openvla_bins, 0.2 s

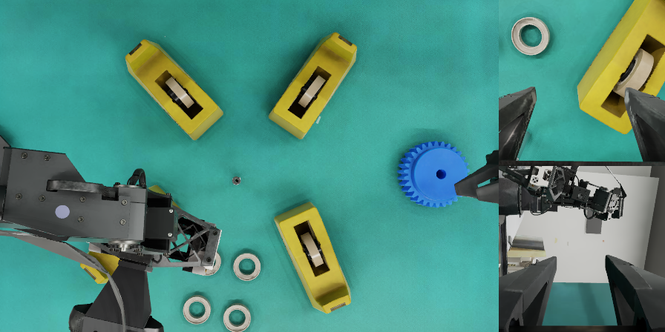R 240 26 487, -96 23 -12, 14 5 -99, 36. L -112 96 601, -5 26 96, -98 -22 1, 65. Camera 722, 0 -2 -100

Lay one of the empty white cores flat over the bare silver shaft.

128 128 128 128 128 128 144 143 135 129 128 126 75 253
